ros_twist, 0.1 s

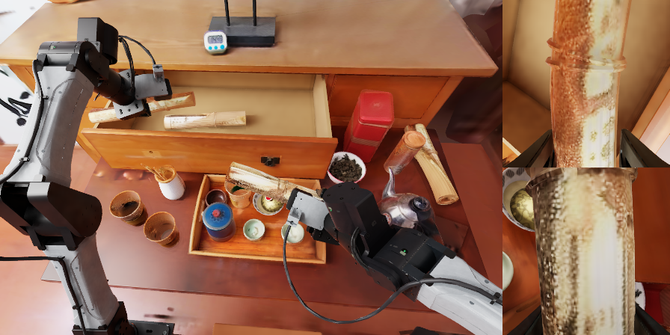R 284 -115 163, 72 26 -65, 70 -30 65, 49. L 500 318 242, 50 -5 -86, -82 -33 -46, 43. Camera 13 -1 698, 56 6 -83, 6 -100 -3

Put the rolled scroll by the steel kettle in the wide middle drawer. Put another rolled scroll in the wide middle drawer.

right_twist: {linear: {x: 0.042, y: 0.047, z: 0.014}, angular: {x: -0.20, y: -0.21, z: 0.21}}
right_gripper: {position: 0.038}
left_twist: {linear: {x: 0.078, y: -0.050, z: -0.071}, angular: {x: 0.07, y: -0.06, z: -0.19}}
left_gripper: {position: 0.033}
